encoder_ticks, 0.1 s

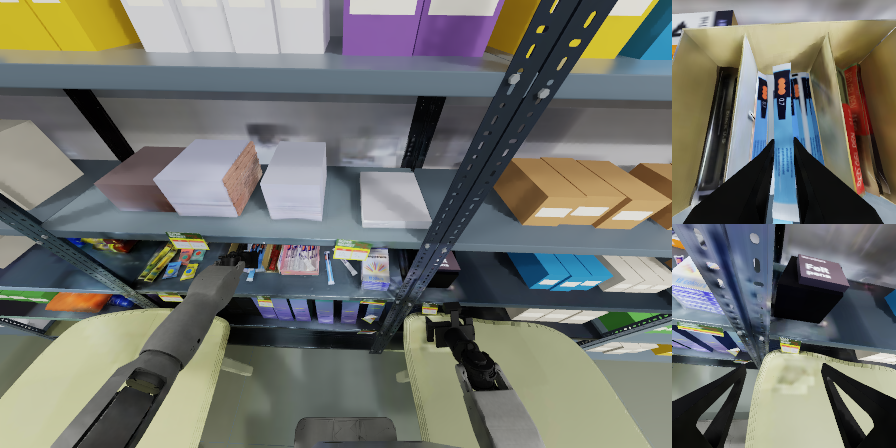R joints 32 -9 -4 118 0 -35 0, 413 -296 115, 79 -8 -61, 2 -99 16, 89. L joints 18 35 -25 -65 42 32 -2, 702 416 46, 67 -2 -75, -3 -100 -1, 21. Torso joints -65. Base. Camera 157 60 842, 69 -1 -73, 0 -100 1
2409,1946,2004,3390,2043,1655,2048,89,2257,2452,1766,1309,2529,2414,2022,21,-65,0,0,2048

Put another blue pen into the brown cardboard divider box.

2409,1946,2004,3390,2043,1655,2048,90,2261,2447,1762,1327,2525,2404,2026,34,-65,0,0,2048
